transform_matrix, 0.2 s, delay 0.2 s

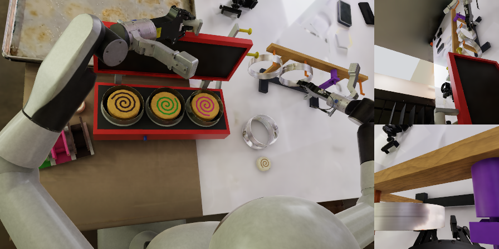R 555 -568 102, 72 20 -67, -23 -83 -50, 23. L 594 -9 344, 49 -83 -26, -44 2 -90, 19. Camera 153 203 864, 29 -31 -91, -11 -95 29
right matrix: 0.658 -0.229 0.717 0.555 -0.512 -0.835 0.203 -0.568 0.552 -0.501 -0.667 0.102; gripper: 0.023
left matrix: -0.752 -0.440 0.491 0.594 -0.553 0.016 -0.833 -0.009 0.358 -0.898 -0.255 0.344; gripper: 0.019

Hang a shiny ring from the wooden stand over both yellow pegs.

right matrix: 0.660 -0.230 0.715 0.559 -0.511 -0.835 0.203 -0.569 0.550 -0.500 -0.669 0.100; gripper: 0.022
left matrix: -0.753 -0.436 0.493 0.595 -0.552 0.010 -0.834 -0.010 0.358 -0.900 -0.248 0.346; gripper: 0.000
